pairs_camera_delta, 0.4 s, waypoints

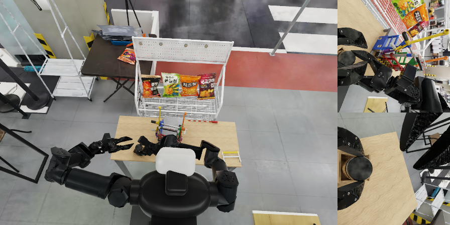R -227 263 1407, -65 8 76, 45 -76 47, 55. L -254 201 1293, 82 -8 57, 40 79 -46, 34. Camera 1408, 3 -52 -85

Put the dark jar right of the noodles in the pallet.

R: position x=-2 y=+7 z=+7 rotation rx=-0.3 ry=-0.1 rz=+0.0 grip=-41 | L: position x=+0 y=+0 z=+0 rotation rx=+0.0 ry=+0.1 rz=+0.0 grip=-1
